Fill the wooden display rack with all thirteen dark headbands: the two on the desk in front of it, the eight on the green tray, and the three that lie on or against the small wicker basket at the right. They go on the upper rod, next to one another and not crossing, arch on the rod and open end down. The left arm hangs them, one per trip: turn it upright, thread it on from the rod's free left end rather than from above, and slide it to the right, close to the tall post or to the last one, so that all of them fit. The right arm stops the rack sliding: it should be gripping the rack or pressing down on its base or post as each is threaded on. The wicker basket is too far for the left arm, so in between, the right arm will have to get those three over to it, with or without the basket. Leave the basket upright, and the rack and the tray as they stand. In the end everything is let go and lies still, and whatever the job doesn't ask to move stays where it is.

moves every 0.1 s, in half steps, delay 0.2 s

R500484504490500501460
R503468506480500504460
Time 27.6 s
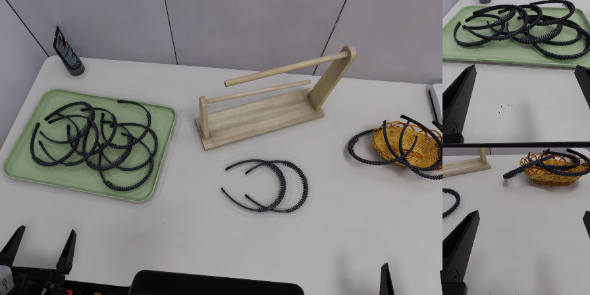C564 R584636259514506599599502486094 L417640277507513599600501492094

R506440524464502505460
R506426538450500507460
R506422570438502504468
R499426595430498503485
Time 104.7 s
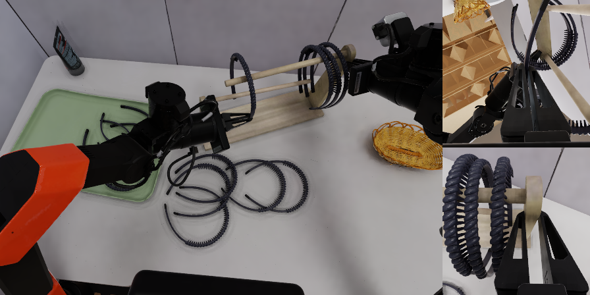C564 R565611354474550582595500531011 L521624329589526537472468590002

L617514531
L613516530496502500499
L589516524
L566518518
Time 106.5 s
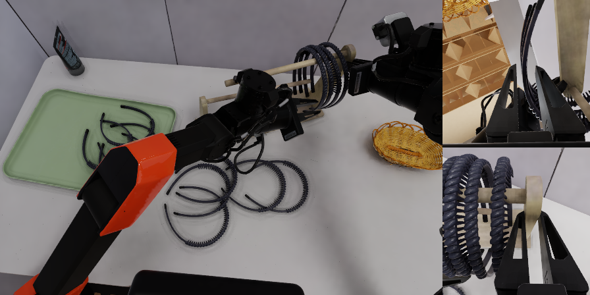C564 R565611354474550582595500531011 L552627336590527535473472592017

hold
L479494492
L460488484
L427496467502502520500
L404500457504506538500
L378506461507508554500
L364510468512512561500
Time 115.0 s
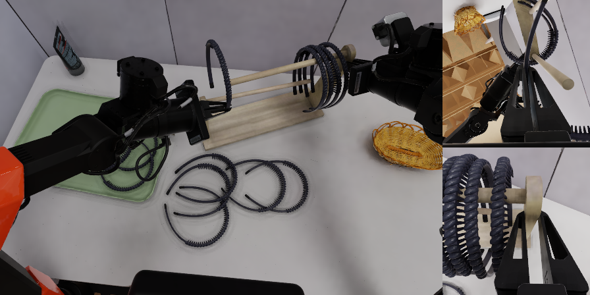C564 R565611354474550582595500531011 L507618328581540542472463589002

L590536500484504496499
L608520512489502495499
L621512523494502497499
L621512529494502499499
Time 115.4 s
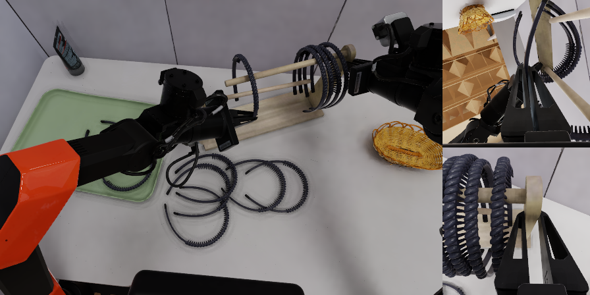C564 R565611354474550582595500531011 L523623329584540537472473592002

L617516529
L591520524498502500499
L568522518
L539524512
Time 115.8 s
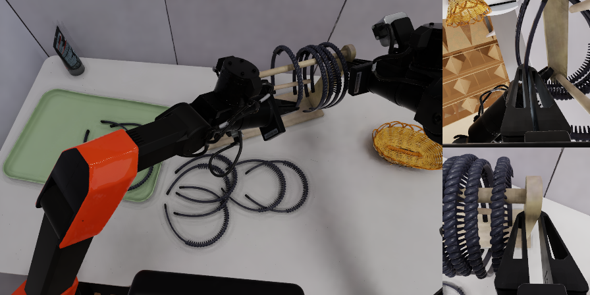C564 R565611354474550582595500531011 L544622334585539536473475593002

L523518506
L512514499
L506504497
L502500498
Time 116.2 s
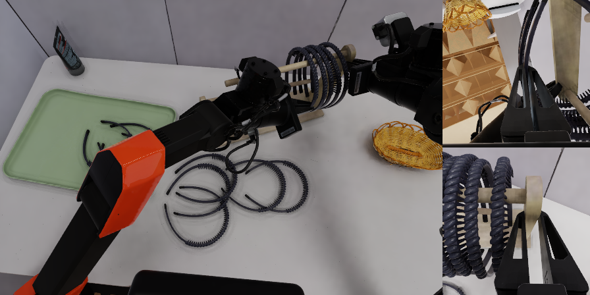C564 R565611354474550582595500531011 L549626336585540535473475593002

L502498496
L502498496
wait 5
L500500500498500500516
L500500500498500500516
L500500500500500500512
hold
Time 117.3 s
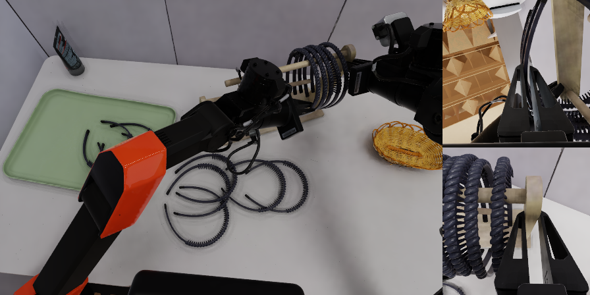C564 R565611354474550582595500531011 L549626335585540535473476593016

hold
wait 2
L481492492
L462484485
L429492470503506516500
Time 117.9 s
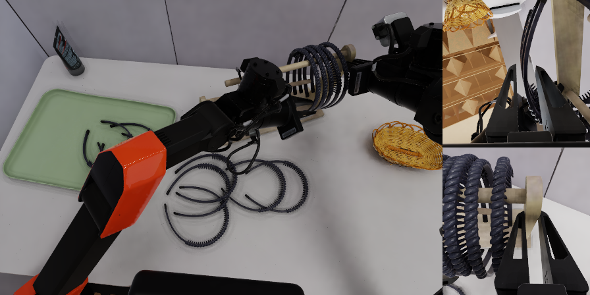C564 R565611354474550582595500531011 L549627335584541535473476593017

L404502463509510531500
L378520467512514543500
L367532472517520549500
L358538483517524549500
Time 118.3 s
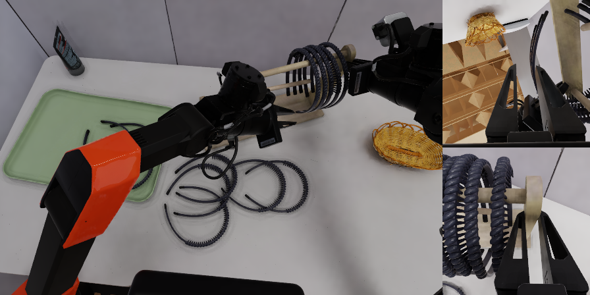C564 R565611354474550582595500531011 L533630328578555531487466593017

L358538487514526547500
L357534493512526545500
L359530497512528543500
L357526501510530539500
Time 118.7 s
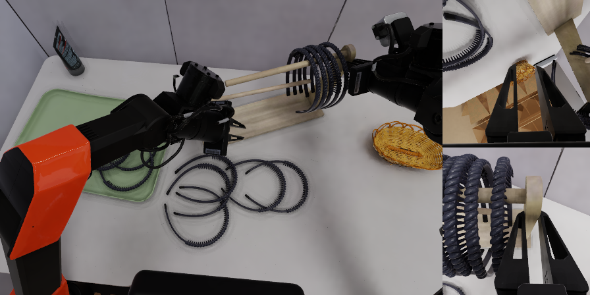C564 R565611354474550582595500531011 L506639326560576526519455587017

L356524501509530535500
L356520503507530533500
L356516501507532531500
L356512503507532529500
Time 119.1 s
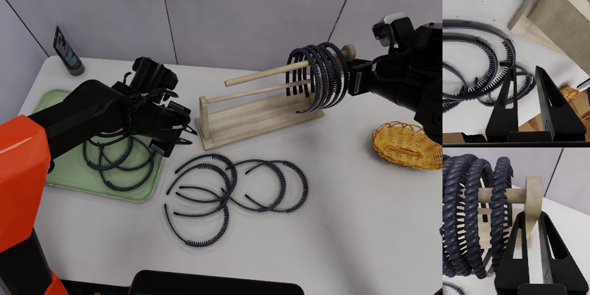C564 R565611354474550582595500531011 L478644326544588520552457574017

L356512503505530528500
L356508501505530528500
L355508499505530528500
L359506495502528526500
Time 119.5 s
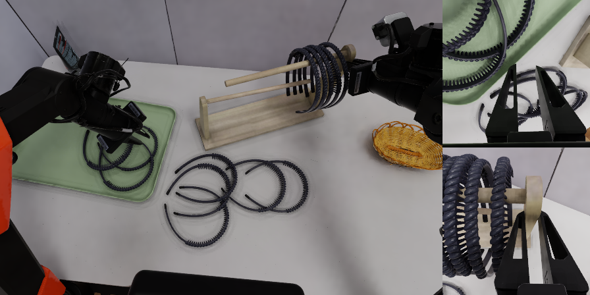C564 R565611354474550582595500531011 L450647328530594515577467555017

L363506493500526526500
L385506491500520522500
L405506491500516518500
L439510492499510512500
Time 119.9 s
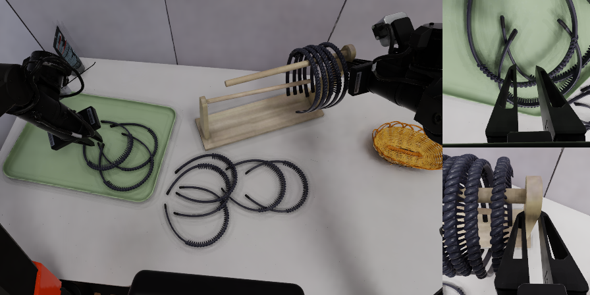C564 R565611354474550582595500531011 L423648327515598513591481536017

L461514494499504508500
L484510496
L494504499
hold
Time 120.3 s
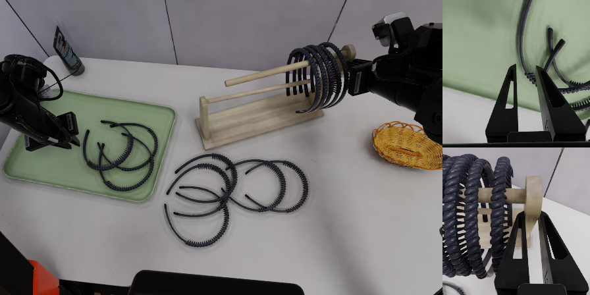C564 R565611354474550582595500531011 L415650325510599512594487531017

hold
hold
hold
hold
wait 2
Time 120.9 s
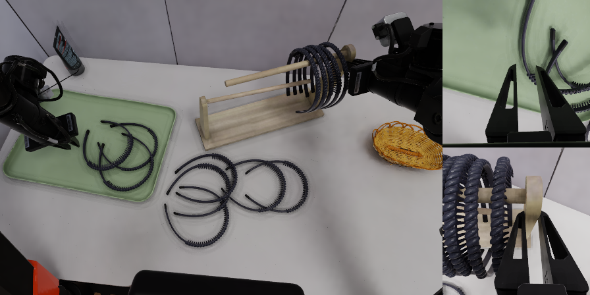C564 R565611354474550582595500531011 L414650325509599512594487531017

L500524504498502498500
L501548508496502496500
L503556506494500497500
L506556501494500497500
L508540501
L506528499
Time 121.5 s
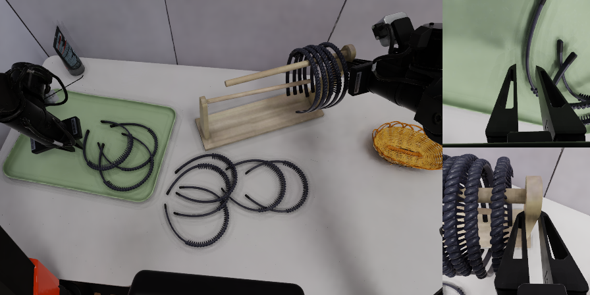C564 R565611354474550582595500531011 L414658327510599511594487531017

L504514502
L506506499
L504502500500500498483
L504502500500500500483
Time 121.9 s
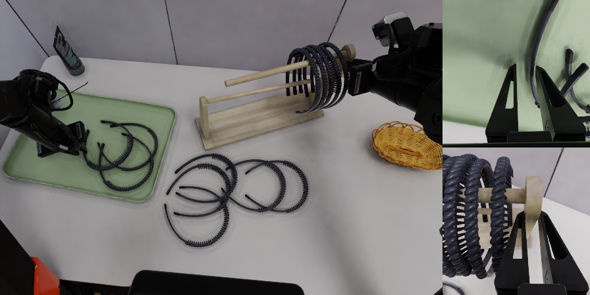C564 R565611354474550582595500531011 L414661327510599510594487531017

L504502500500500500494
L506502499
L504502500
hold
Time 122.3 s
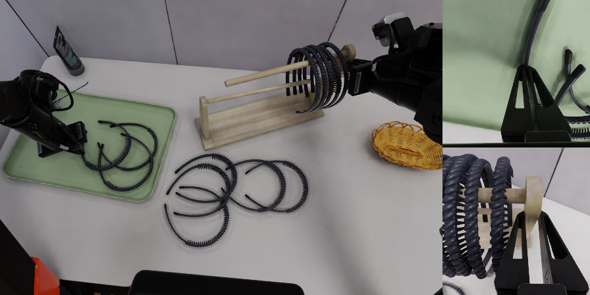C564 R565611354474550582595500531011 L414662327510599510594487531002

L500488500
L502476500
L500454502
L500436504
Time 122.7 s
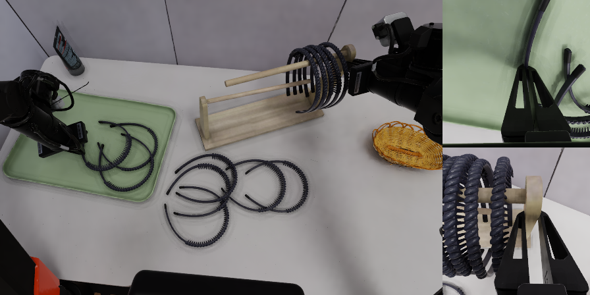C564 R565611354474550582595500531011 L415661326510599509594487531002

L499424506
L499420506
L499450506
L499478506
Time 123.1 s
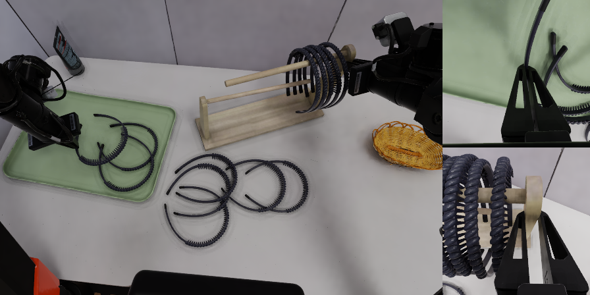C564 R565611354474550582595500531011 L415649326511599508594487531002

L498494502
hold
hold
hold
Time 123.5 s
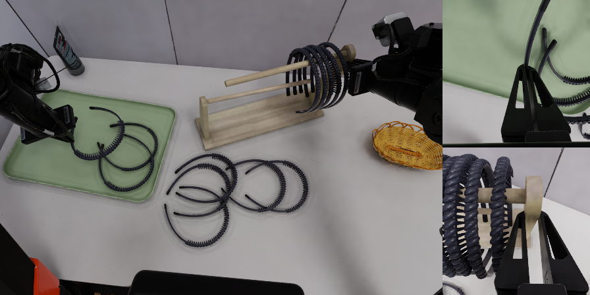C564 R565611354474550582595500531011 L415646327511599510594487531002

hold
hold
hold
hold
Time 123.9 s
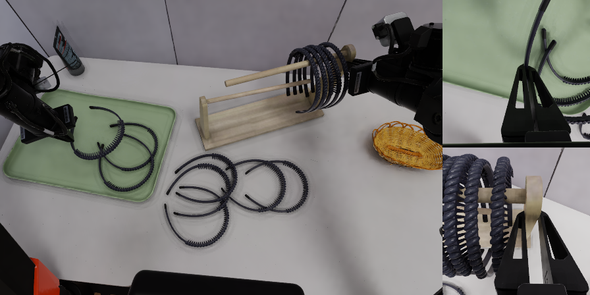C564 R565611354474550582595500531011 L415645327511599510594487530002

L511486509506492495499
L524474518509484491499
L550468538520470480499
L571468550527458471499
L591462552531454461499
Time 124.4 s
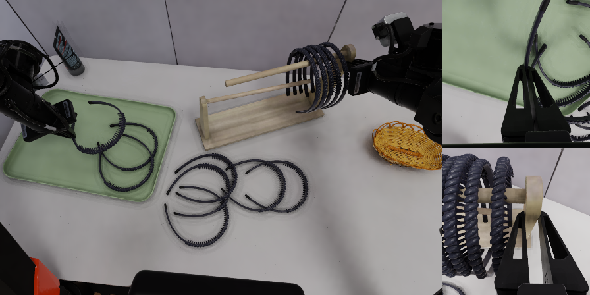C564 R565611354474550582595500531011 L419642331515597517588479543002

L603460545528454451499
L609454532525458443499
L610450520520462438499
L611444502512470433499
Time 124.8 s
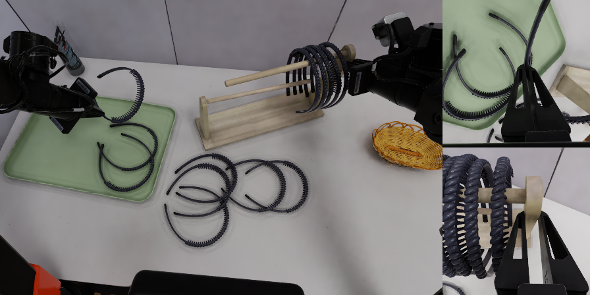C564 R565611354474550582595500531011 L439635342535583543554445563002

L610438490508476431499
L604434472499482428499
L603432458495490426499
L595432441489498429499
